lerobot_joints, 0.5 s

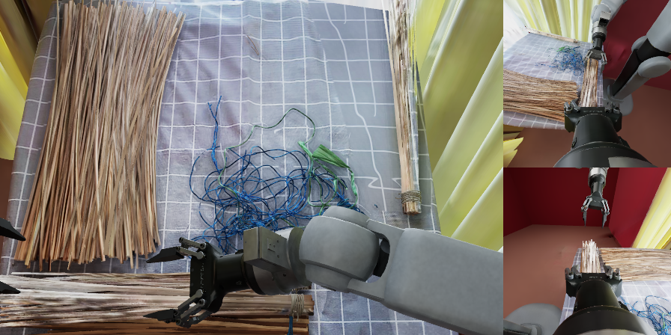R joints -17 64 -54 97 39 -21 -24, 342 210 108, -3 86 -51, 100 4 1, 76. L joints 108 0 -56 -91 -36 6 79, 350 374 180, -4 -58 -81, -98 -13 14, 76. Camera 98 59 995, 44 1 -90, 3 -100 0
{"right_j1.pos": -17.1, "right_j2.pos": 64.0, "right_j3.pos": -54.3, "right_j4.pos": 96.9, "right_j5.pos": 39.2, "right_j6.pos": -21.0, "right_j7.pos": -23.8, "right_grip.pos": 74, "left_j1.pos": 107.8, "left_j2.pos": 0.1, "left_j3.pos": -56.2, "left_j4.pos": -91.1, "left_j5.pos": -36.5, "left_j6.pos": 6.2, "left_j7.pos": 79.4, "left_grip.pos": 74}

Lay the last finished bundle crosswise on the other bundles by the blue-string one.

{"right_j1.pos": -20.9, "right_j2.pos": 65.6, "right_j3.pos": -45.5, "right_j4.pos": 93.9, "right_j5.pos": 38.5, "right_j6.pos": -21.6, "right_j7.pos": -16.4, "right_grip.pos": 75, "left_j1.pos": 107.8, "left_j2.pos": 0.1, "left_j3.pos": -56.2, "left_j4.pos": -91.1, "left_j5.pos": -36.5, "left_j6.pos": 6.2, "left_j7.pos": 79.4, "left_grip.pos": 75}
